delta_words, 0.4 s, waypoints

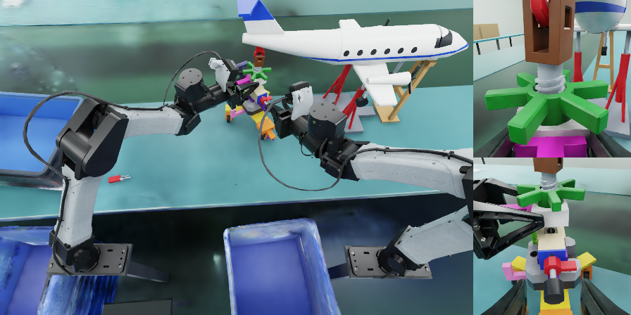R 111 516 457, -45 20 87, 89 4 46, 39. L 36 514 554, 88 -5 47, 47 3 -88, 48. Camera 714, -1 87 49, 100 1 0

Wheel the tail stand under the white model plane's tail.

R up 28 near 4 tipaway 2 open 1 L left 2 up 6 away 4 tipaway 0 close 10
